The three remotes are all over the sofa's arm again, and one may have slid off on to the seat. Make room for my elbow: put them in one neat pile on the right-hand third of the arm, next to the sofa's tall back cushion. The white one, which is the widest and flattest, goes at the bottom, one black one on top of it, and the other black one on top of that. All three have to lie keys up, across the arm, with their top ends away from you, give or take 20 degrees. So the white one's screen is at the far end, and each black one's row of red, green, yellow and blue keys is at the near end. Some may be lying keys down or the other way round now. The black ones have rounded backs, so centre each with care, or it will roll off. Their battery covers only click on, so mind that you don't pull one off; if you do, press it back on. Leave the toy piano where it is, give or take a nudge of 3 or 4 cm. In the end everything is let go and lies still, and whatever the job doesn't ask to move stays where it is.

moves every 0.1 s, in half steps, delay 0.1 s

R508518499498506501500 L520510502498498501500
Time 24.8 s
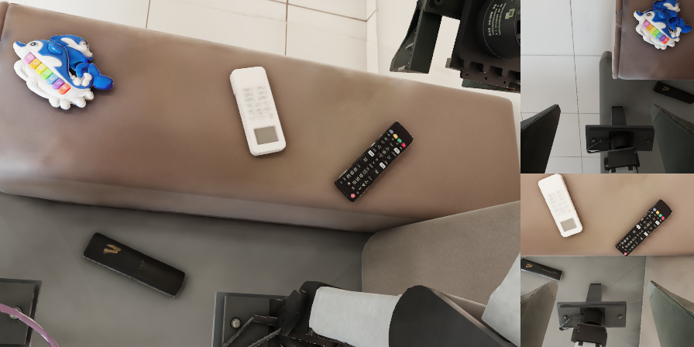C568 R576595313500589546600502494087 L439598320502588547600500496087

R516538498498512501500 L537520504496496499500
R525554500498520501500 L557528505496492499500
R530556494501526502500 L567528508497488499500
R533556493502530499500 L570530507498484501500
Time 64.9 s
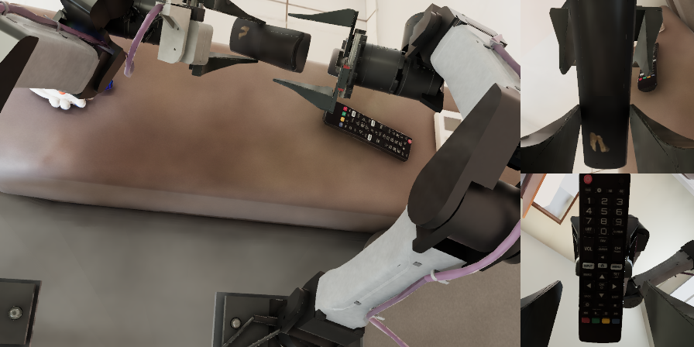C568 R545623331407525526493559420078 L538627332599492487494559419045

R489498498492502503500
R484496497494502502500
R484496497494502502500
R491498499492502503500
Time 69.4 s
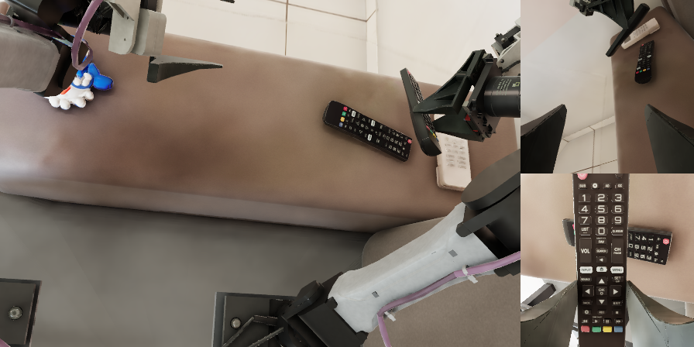C568 R611645325462586535582549470045 L526624331599492486494559419075

R593522469514482450490
R593520469514482450490
R589518469513482451490
R565512473506486464490
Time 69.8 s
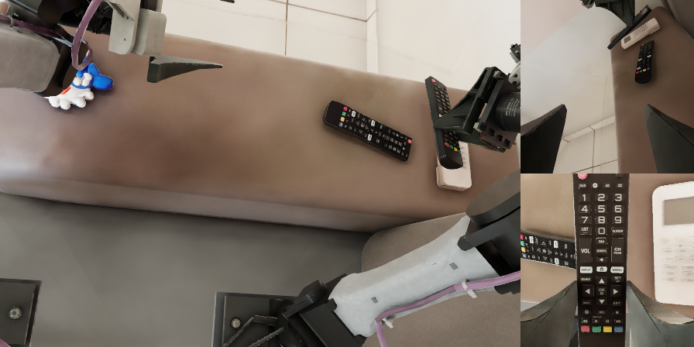C568 R625650323480588544594530482045 L526624331599492486494559419075

R558510473504488469490
R556508478505490471490
R560506477507492470490
R550504478504494475490
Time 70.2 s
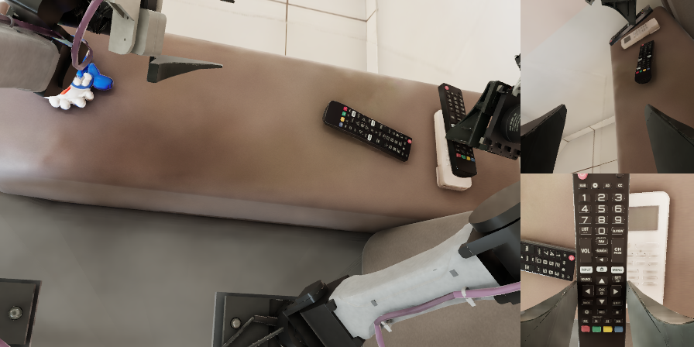C568 R633654321491587549598516490045 L526624331599492486494559419075

R540506480502494480490
R530510483498496484490
R528512484499498485490
R526510483500500487490
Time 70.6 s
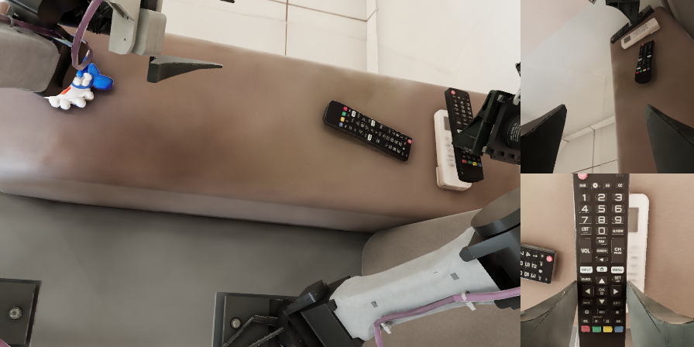C568 R636656320495586551599510493045 L526624331599492486494559419075

R526510483498500488490
R526508483499500490490
R526506484499500490490
R523506486499502490490
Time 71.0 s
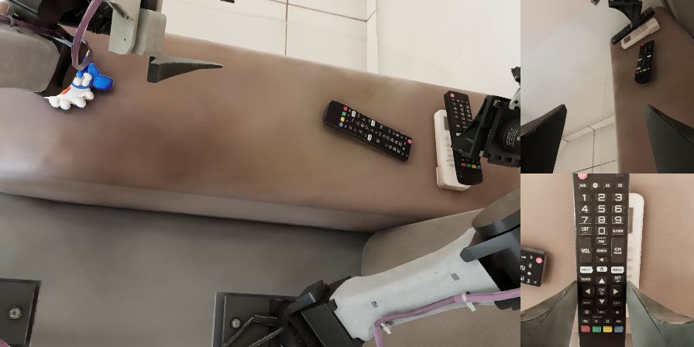C568 R638658320497585553600506495045 L526624331599492486494559419075

R518504485497502492490
R514502486496502495490
R517498488496502495490
R517496488496502495490
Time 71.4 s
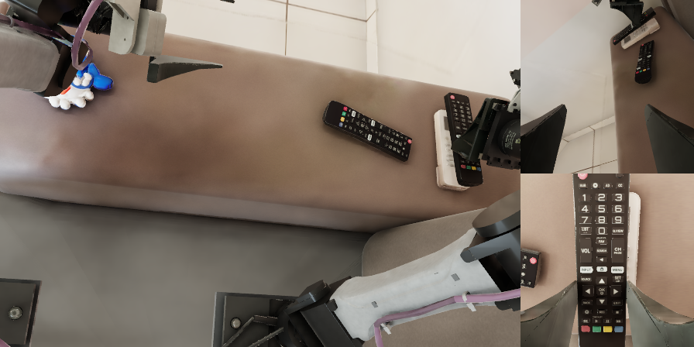C568 R639659319498585553600505495045 L526624331599492486494559419075

R517496488496502495490
R515496488496502495490
R513496493
R508496497
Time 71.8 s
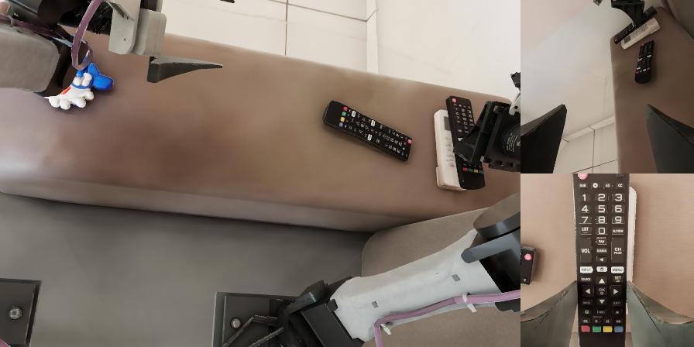C568 R640659318499586552600504495045 L526624331599492486494559419075

R506494500
R505494502
R505494502
R506494504
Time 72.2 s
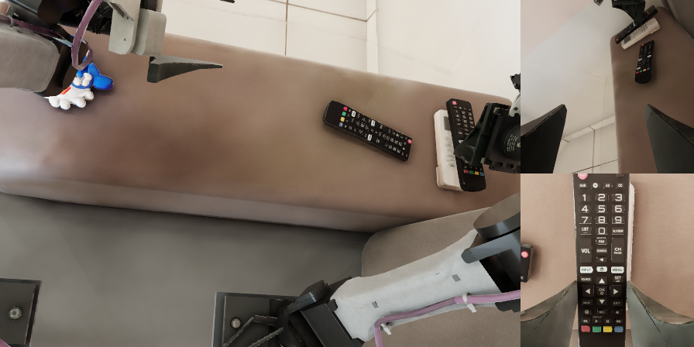C568 R640659317500586551600503495045 L526624331599492486494559419075

R504494505
R501496504
hold
hold
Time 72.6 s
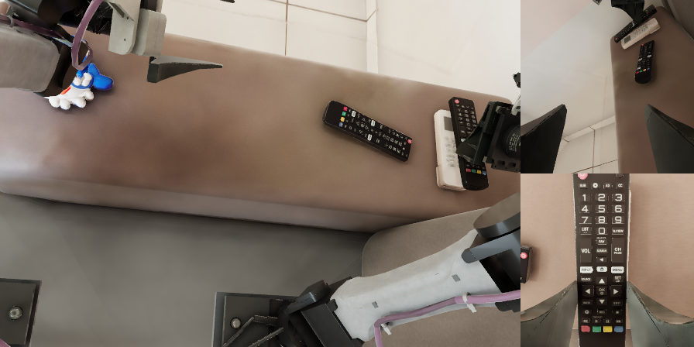C568 R641658318500586551600503495045 L526624331599492486494559419075

hold
R501508502503502501490
R501514502503502503490
R498520501504502505490
R496526499503502508490
R491532499503502508490
R487538498501500510490
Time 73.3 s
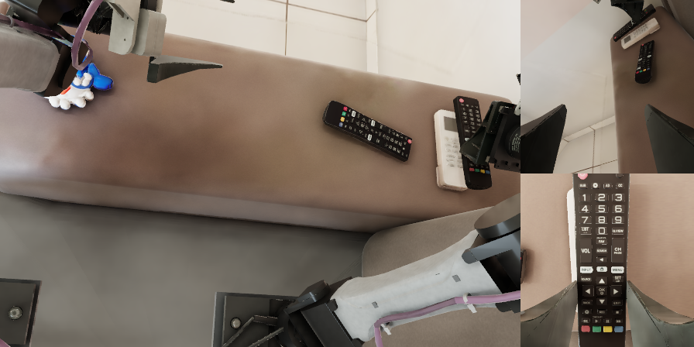C568 R643658318503585553600500494045 L526624331599492486494559419075

R482544496500500511490
R476546493498500513490
R476546492496500514490
R476544492496500514490
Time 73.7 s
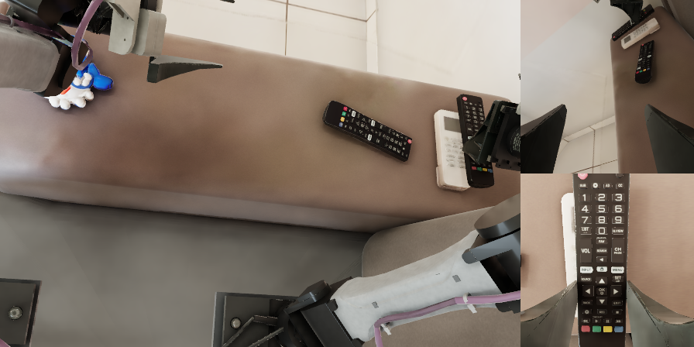C568 R644658319504584554600499494045 L526624331599492486494559419075

R476542493496500514490
R476542493496500514490
R476542493496500514490
R479538495498500513490
R486524496499500509490
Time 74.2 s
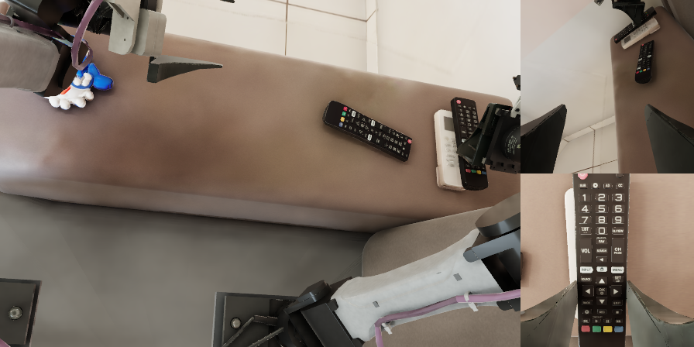C568 R642661318501585553600502494045 L526624331599492486494559419075

R494508500
hold
hold
hold
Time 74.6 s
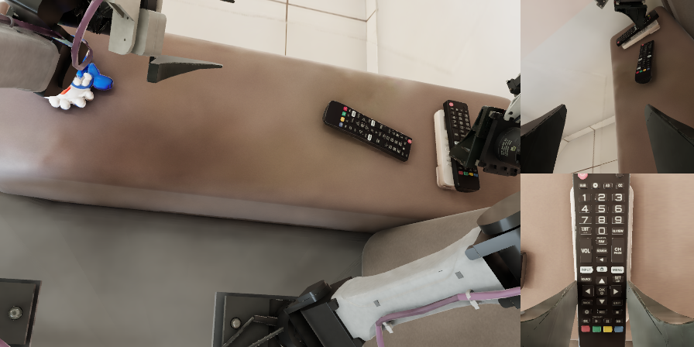C568 R641663318499585553600505494045 L526624331599492486494559419075

R499498498500500500527
R500494500500500500527
R500496500500500500525
R502496499
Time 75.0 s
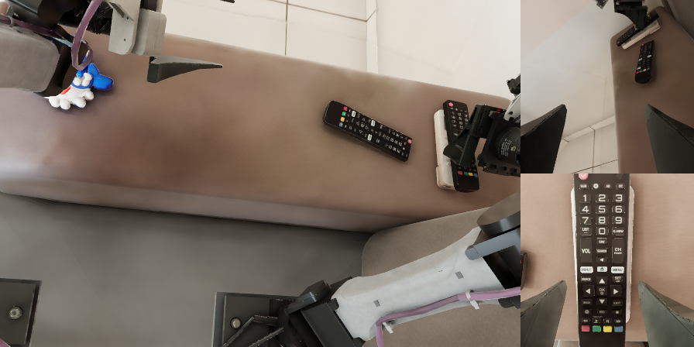C568 R640663318499585553600505494070 L526624331599492486494559419075

R502496499
R501496497
R501496497
R501478497
R502460499
R505432502
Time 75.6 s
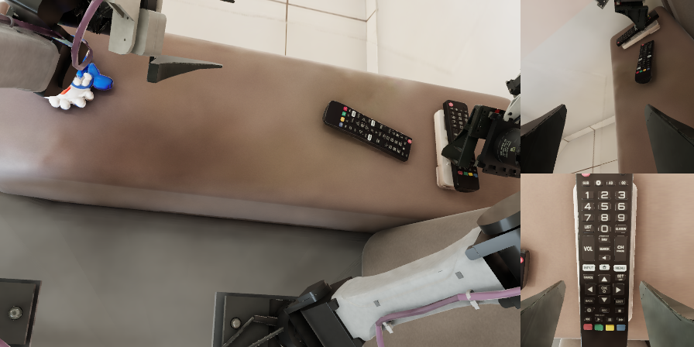C568 R639663317497585552600508494072 L526624331599492486494559419075

R519402510505500490500
R518384515506506487500
R514376516508512487500
R502402516506526487508
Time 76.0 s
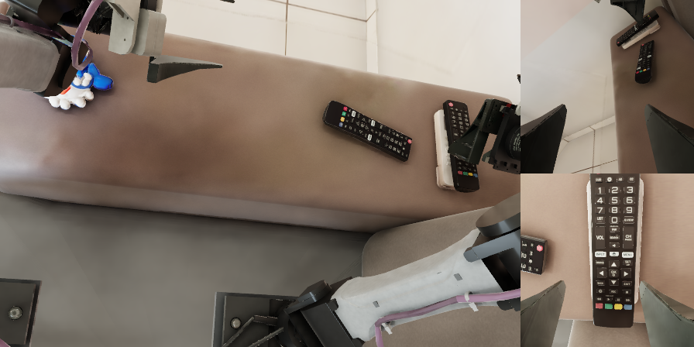C568 R638653317495586551599511491072 L526624331599492486494559419075

R492432513503540490508
R477464512498548494505
R464490506492552503500
R462500501491556505500
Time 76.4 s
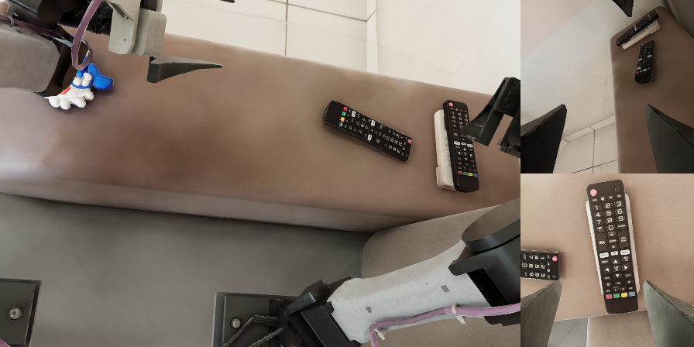C568 R636646319505585552597509476079 L526624331599492486494559419075

R468500499492558503500
R470494498494560500500
R470492500493560498500
R472492499493560498500
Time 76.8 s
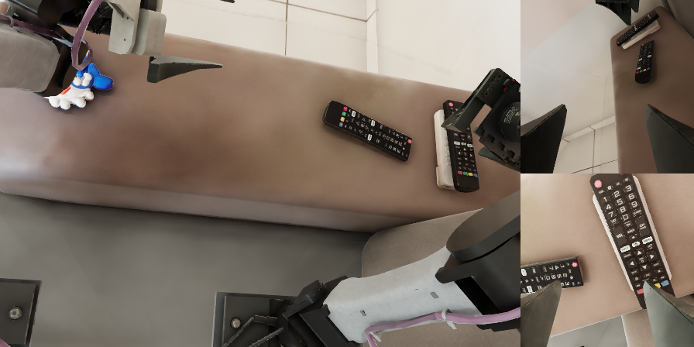C568 R630649321514588546587512452079 L526624331599492486494559419075

R472494499495560498500
R476494498495560498500
R477492500494562496500
R477492500496562495500
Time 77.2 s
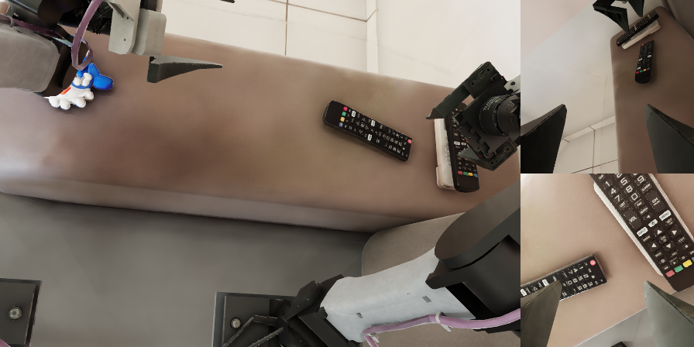C568 R623651323522590536568512428079 L526624331599492486494559419075

R473494497494560496500
R472494493494560496500
R475494496496560495500
R476494498496562495500
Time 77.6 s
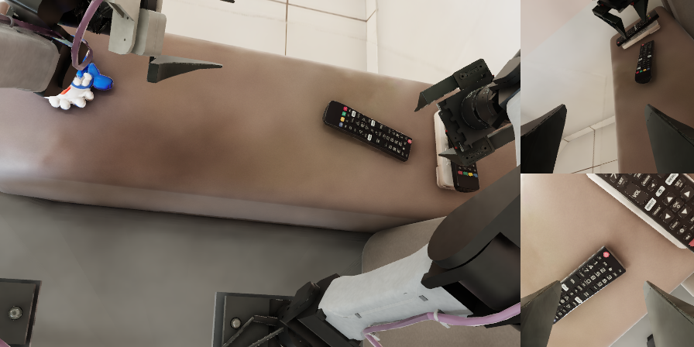C568 R618653323527592527549511414079 L526624331599492486494559419075

R476496498496562495500
R477498502495562493500
R482498509497560492500
R485498512497560492500
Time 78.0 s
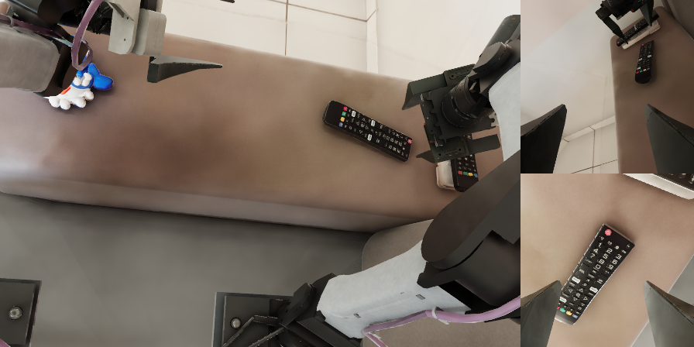C568 R610654322529595514523508403079 L526624331599492486494559419075

R490494519499558490500
R500488519502544487500
R503488520502540487500
R502488516500536487500
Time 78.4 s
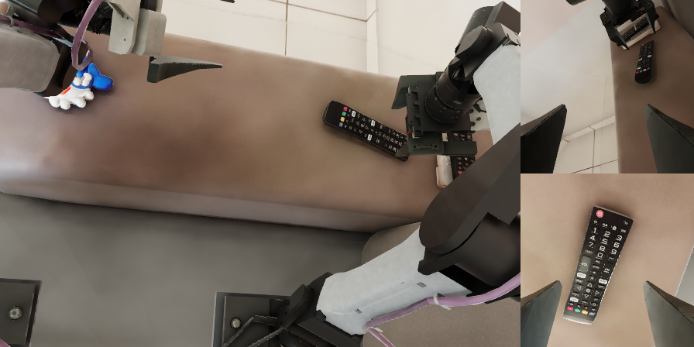C568 R606656323529596503499504400079 L526624331599492486494559419075

R500490517500534487500
R502490516500526487500
R505488515500524487500
R503488516500522487500
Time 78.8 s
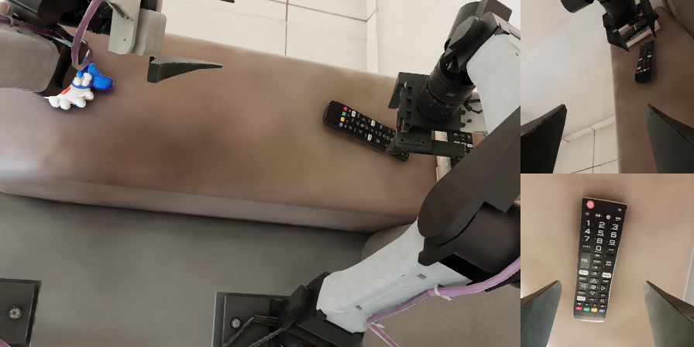C568 R604657324528596497483502402079 L526624331599492487494559419075

R501490515500522487500
R501492515500522487500
R507490513500516487500
R511486513502510487500
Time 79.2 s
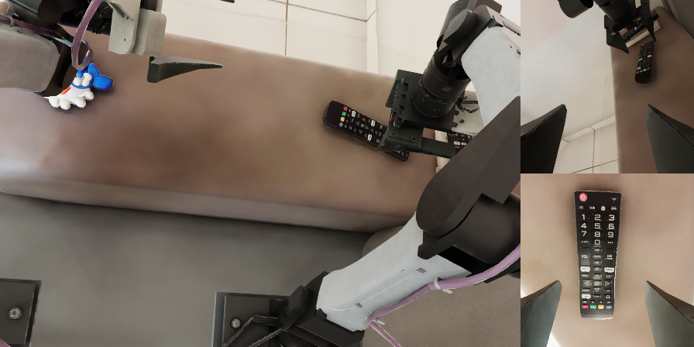C568 R602658324527596493472501404079 L526624331599492487494559419075

R515484512500504487500
R515484512500500487500
R515486512499498485500
R514488510499498485500
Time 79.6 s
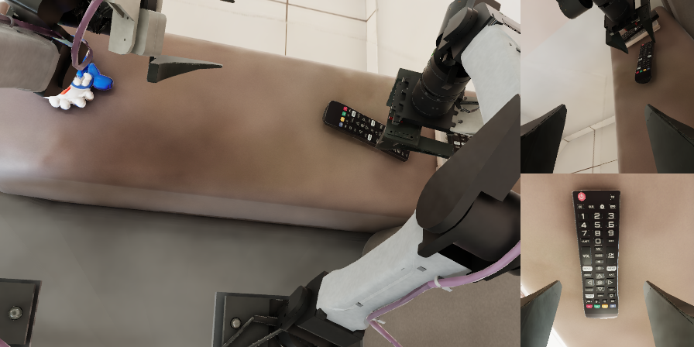C568 R602657325528596493468502405079 L526624331599492487494559419075

R511490507498498488500
R510492503499498492500
R506496500
hold
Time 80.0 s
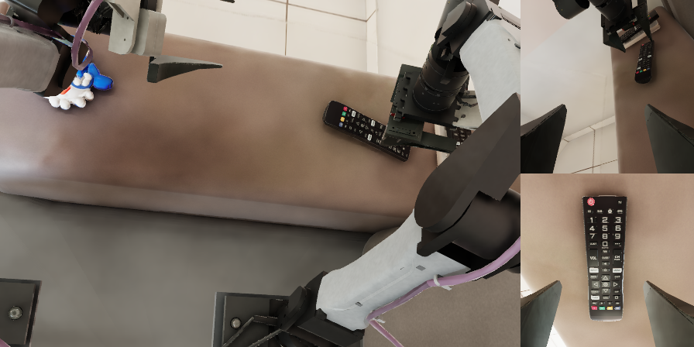C568 R603656326532594493469503405079 L526624331599492487494559419075

hold
hold
hold
R494520500
R494538500
